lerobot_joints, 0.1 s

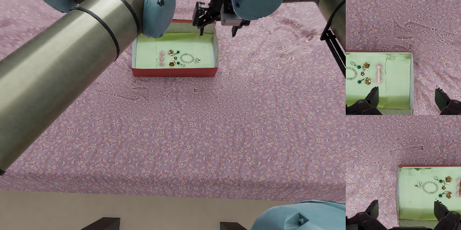R joints 94 -62 77 -105 -90 2, 667 -131 149, 0 0 -100, -3 100 0, 88. L joints 63 -63 77 -105 -90 -29, 659 115 150, -1 0 -100, -4 100 0, 87. Camera 260 -22 683, 28 2 -96, 4 -100 -1
{"right_j1.pos": 93.6, "right_j2.pos": -62.3, "right_j3.pos": 76.7, "right_j4.pos": -104.9, "right_j5.pos": -90.4, "right_j6.pos": 2.3, "right_grip.pos": 100, "left_j1.pos": 62.7, "left_j2.pos": -62.7, "left_j3.pos": 77.3, "left_j4.pos": -105.1, "left_j5.pos": -90.3, "left_j6.pos": -28.7, "left_grip.pos": 99}

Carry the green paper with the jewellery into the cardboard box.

{"done": true}
